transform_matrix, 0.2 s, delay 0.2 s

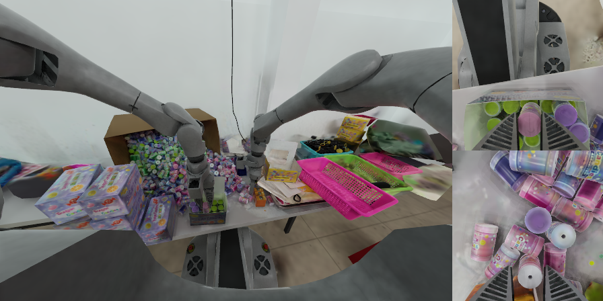R 273 -129 44, 0 0 -100, 98 -22 -1, 38. L 117 106 121, -1 -6 -100, -1 100 -6, 28. Base. Camera -241 24 603, 86 -1 -50, -1 -100 0
right matrix: 0.222 0.975 -0.005 0.273 0.975 -0.222 0.004 -0.129 0.003 -0.006 -1.000 0.044; gripper: 0.038
left matrix: -1.000 -0.014 -0.014 0.117 -0.013 0.998 -0.058 0.106 0.015 -0.058 -0.998 0.121; gripper: 0.028
base: 0.000 0.000 0.000

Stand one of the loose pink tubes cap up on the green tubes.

right matrix: 0.223 0.975 -0.005 0.273 0.975 -0.223 0.003 -0.128 0.002 -0.005 -1.000 0.042
left matrix: -1.000 -0.013 -0.016 0.116 -0.012 0.998 -0.058 0.106 0.017 -0.057 -0.998 0.113; gripper: 0.024
base: 0.000 0.000 0.001
